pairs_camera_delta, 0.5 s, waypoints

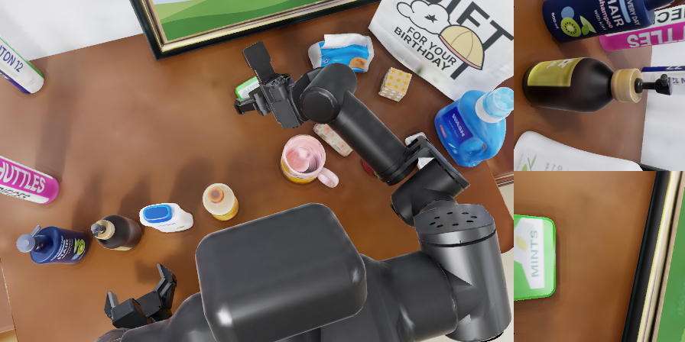R 2 -196 1084, -28 -28 92, 85 -51 10, 107. L -258 220 934, -43 -63 65, 87 -49 10, 107. Camera 1060, 0 -21 -98

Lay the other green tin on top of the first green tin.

R: position x=-10 y=-8 z=+34 rotation rx=-0.8 ry=-0.2 rz=-0.6 grip=-41
